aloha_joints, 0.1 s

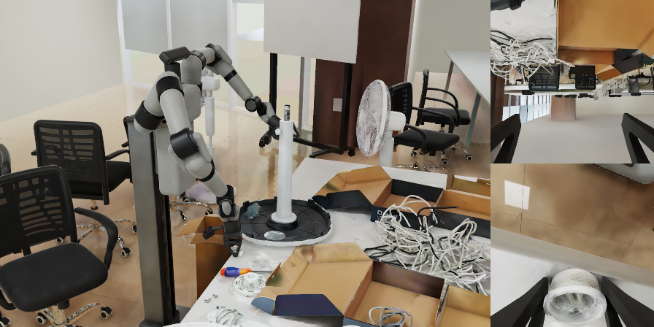R joints -53 36 -105 -91 -80 -16 -33, 274 -119 13, 13 5 -99, -33 94 0, 46. L joints -82 93 -112 -102 -96 14 5, 352 416 309, 82 -7 -57, 8 100 0, 89. Camera 860 -1661 965, -31 89 -34, 94 33 0
[-1.423, 1.622, -1.962, -1.777, -1.680, 0.242, 0.079, 0.98, -0.916, 0.633, -1.832, -1.582, -1.388, -0.279, -0.583, 0.51]

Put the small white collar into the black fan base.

[-1.423, 1.622, -1.962, -1.777, -1.680, 0.242, 0.079, 1.00, -0.980, 0.672, -1.839, -1.660, -1.355, -0.298, -0.600, 0.00]
